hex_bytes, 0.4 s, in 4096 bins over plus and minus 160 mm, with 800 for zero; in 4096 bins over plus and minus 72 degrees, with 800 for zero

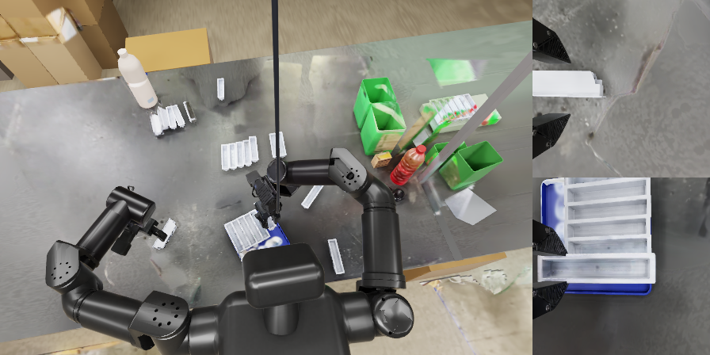R -8 1154 400, 5 99 -10, 88 0 47, 28. L -463 1192 364, 0 100 0, -92 0 39, 59. Camera 1268, -2 89 46, 100 2 0

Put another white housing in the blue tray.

8017F386E8037F77F3FFF8008008008008008006BA
